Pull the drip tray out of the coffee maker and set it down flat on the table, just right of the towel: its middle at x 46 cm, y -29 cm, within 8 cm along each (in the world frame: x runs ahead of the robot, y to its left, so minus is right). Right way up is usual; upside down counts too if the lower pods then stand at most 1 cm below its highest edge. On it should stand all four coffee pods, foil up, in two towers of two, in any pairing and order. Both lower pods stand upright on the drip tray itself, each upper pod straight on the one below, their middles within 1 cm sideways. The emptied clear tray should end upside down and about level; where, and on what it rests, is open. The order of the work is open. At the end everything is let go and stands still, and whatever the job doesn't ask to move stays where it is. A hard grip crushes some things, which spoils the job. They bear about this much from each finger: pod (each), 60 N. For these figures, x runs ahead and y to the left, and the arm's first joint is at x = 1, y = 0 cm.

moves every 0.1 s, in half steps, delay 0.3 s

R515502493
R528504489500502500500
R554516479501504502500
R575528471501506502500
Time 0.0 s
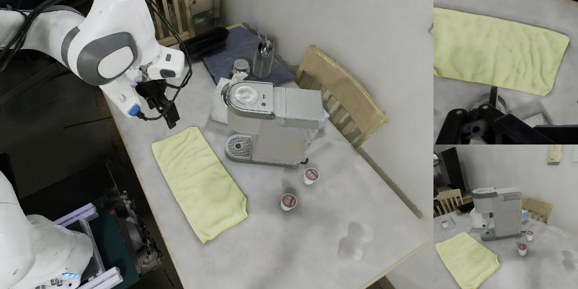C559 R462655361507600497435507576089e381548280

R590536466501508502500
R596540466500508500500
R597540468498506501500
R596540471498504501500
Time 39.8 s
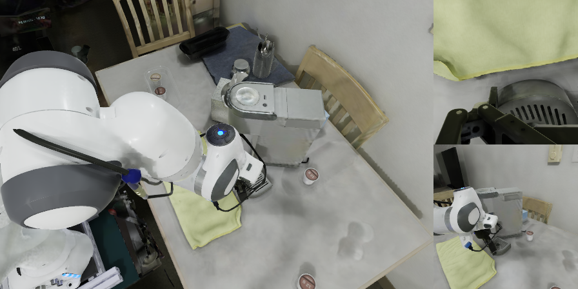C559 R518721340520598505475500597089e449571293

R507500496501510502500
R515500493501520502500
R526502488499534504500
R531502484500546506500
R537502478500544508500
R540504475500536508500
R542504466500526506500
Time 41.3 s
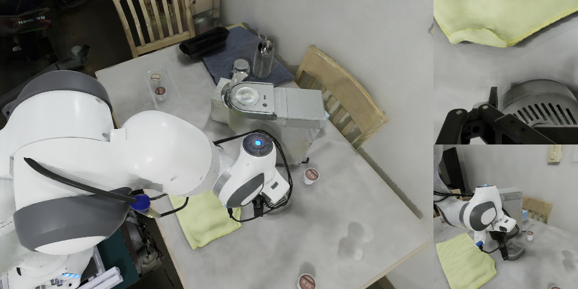C559 R533721326512599499504501600089e453575287

R564506470501504498500
R538488482
R515468493
R501454502500498500500
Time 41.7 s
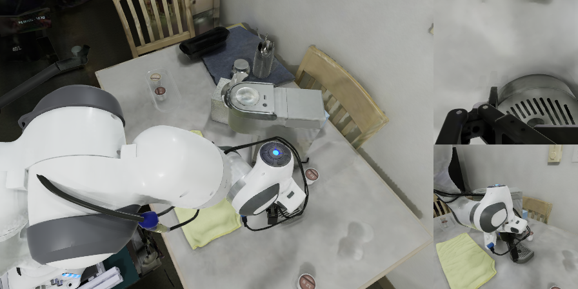C559 R543720320514599499506500600089e456578284

R497446503
R511452503497482497500
R523464501498468492500
R543480504499458490500
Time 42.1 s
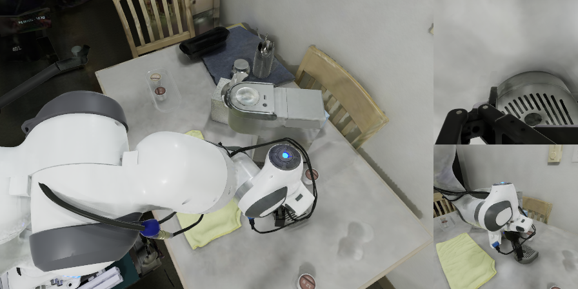C559 R547717319514599500506499600089e456579283

R559492503500452487500
R578500510500452487500
R588508513502454487500
R575514513501466489500
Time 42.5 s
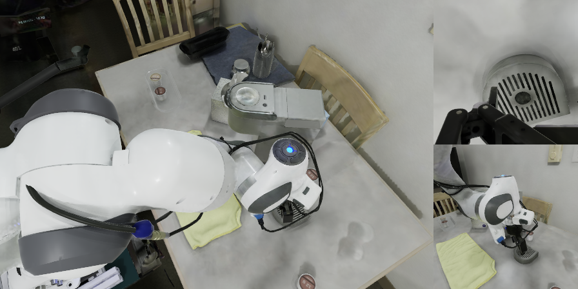C559 R551712320517599502491499600089e456578282

R569516512501474491500
R562514510500480494500
R555512510498482494500
R550510508498484494500
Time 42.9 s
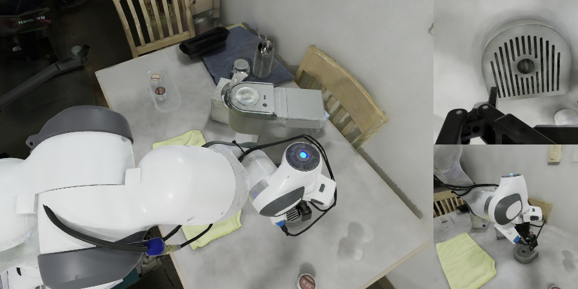C559 R560711322520598507471499596089e459582279

R539510505499488496500
R534510502499490496500
R530510501497490497500
R528508502497490497500
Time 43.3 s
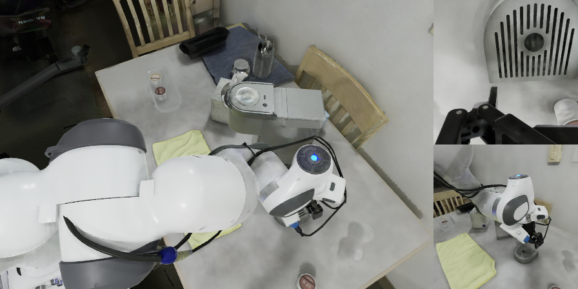C559 R567712323522597510463499593089e462587278

R526508503497492497500
R526508503497492497500
R521508500497494497500
R516508499498496499500
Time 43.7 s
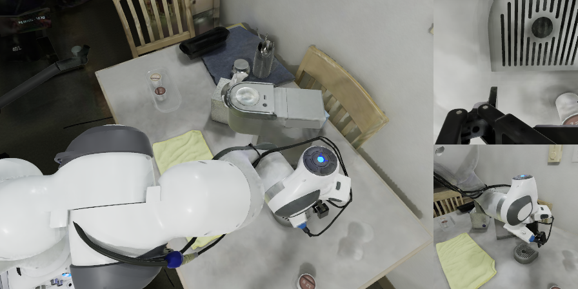C559 R571712324522597512459499591089e464590277

R510508497
R508508498
R505508496
R505508496
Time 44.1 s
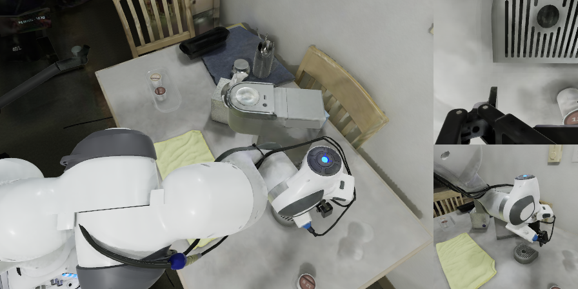C559 R573712325523597512457499590089e465592277

R503508497
R501506498
R502502499
hold
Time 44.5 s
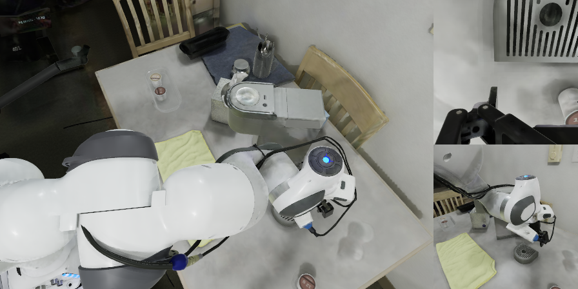C559 R574713325523597512457499590089e465593277

hold
hold
hold
hold
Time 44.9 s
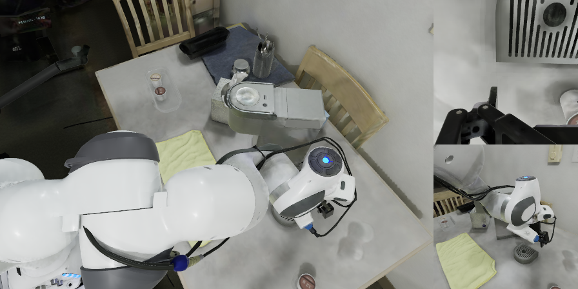C559 R574713324523597512456500590089e465594277

R499516504501500496500
R499532509504500493500
R500548513505500488500
R500560513508502485500
R491550505506502486500
R483536499505502488500
R476516489502500493500
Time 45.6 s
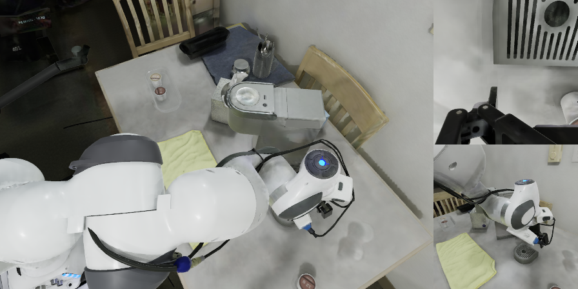C559 R575717325525596513456500590089e466596277

R471500482
R468492472
R461488462
R453486448498500499500
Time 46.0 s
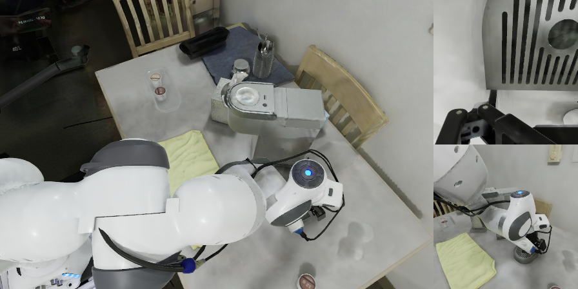C559 R573723326529595515456499590089e468599277

R443486436497500503500
R431486425495498506500
R422484417494498508500
R419484418494496508500
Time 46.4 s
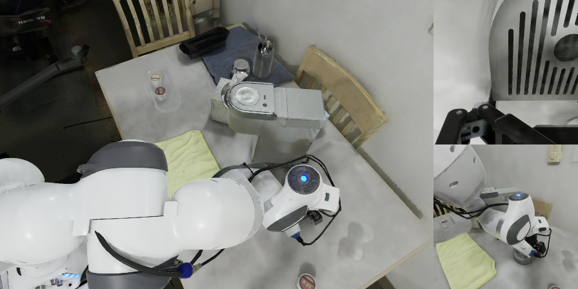C559 R571724322529595515456499590089e467597275

R415482419494494508500
R411482421495494510500
R415482426495494510500
R412482424495494510500
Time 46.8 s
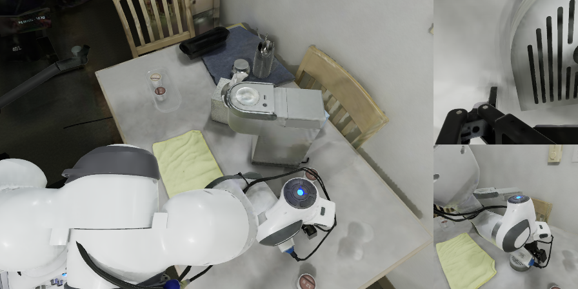C559 R564725311525596512457500590089e464592271

R412484424493494512500
R416482430495496512500
R432482448497496509500
R439480458498496507500
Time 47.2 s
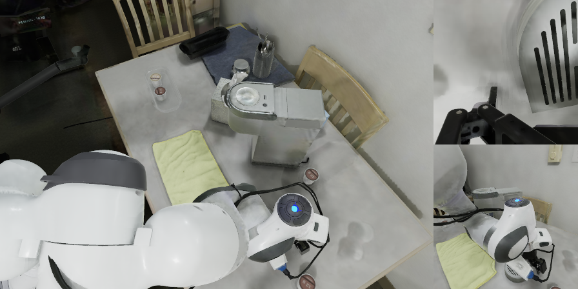C559 R555725300521597510456500590089e460587266

R443482465498496507500
R447482470498496507500
R451482471498498507500
R457482476
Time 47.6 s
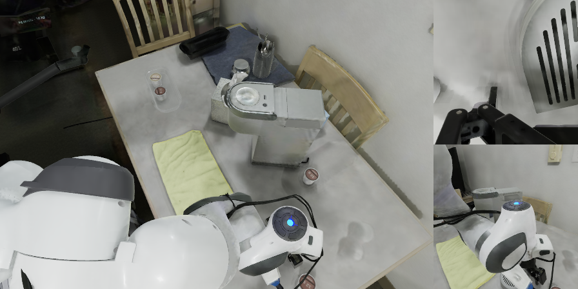C559 R548725291516598508455500589089e457584262

R460482479
R463484480
R463484480499498504500
R463484482
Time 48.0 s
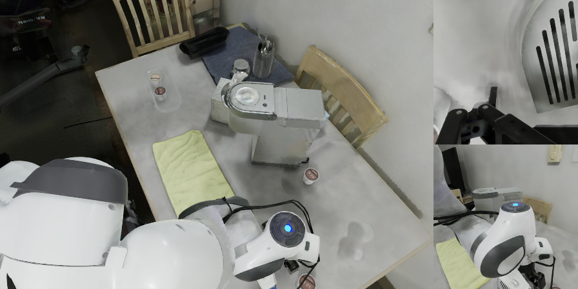C559 R545725288514599507454501589089e455582261

R466482485
R472482490
R475482493
R475482495
